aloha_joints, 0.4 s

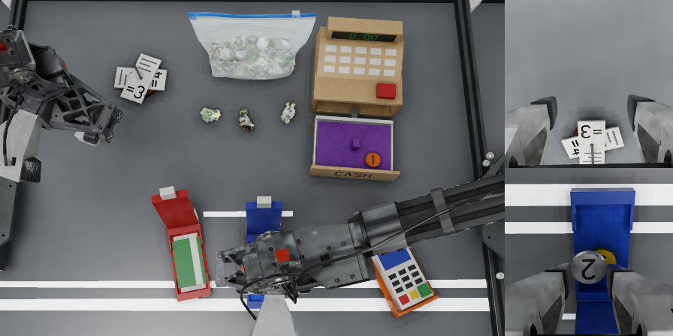R joints 11 26 3 1 64 -78, -100 -38 67, 0 -1 -100, -1 100 -1, 26. L joints 26 -15 41 0 64 136, 105 243 137, 0 0 -100, 34 94 0, 54. Camera -158 -16 826, 28 1 -96, 0 -100 -1
[0.446, -0.260, 0.712, -0.006, 1.114, 2.365, 0.83, 0.197, 0.456, 0.048, 0.012, 1.111, -1.363, 0.40]

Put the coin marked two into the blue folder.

[0.438, -0.245, 0.720, -0.002, 1.107, 2.355, 0.84, 0.204, 0.489, 0.036, 0.007, 1.065, -1.361, 0.00]
